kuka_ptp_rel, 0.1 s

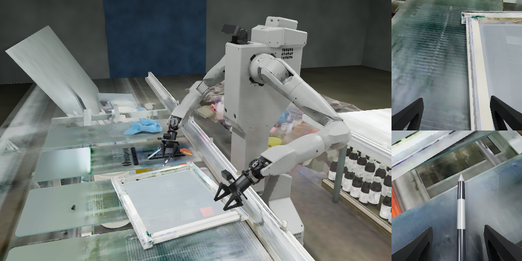R joints -20 -55 57 106 -38 -27 13, 475 -125 34, 37 60 -71, 84 -54 -1, 55. L joints -39 48 26 -104 53 25 1, 459 598 127, 82 6 -57, 8 -100 1, 71. Camera 977 1693 880, -33 -88 -34, -94 35 0

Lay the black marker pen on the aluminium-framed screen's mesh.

R: PTP_REL {A1 -0.19, A2 0.92, A3 0.36, A4 -0.95, A5 0.44, A6 0.17, A7 -0.02}
R: GRIP(55.7)
L: GRIP(72.4)
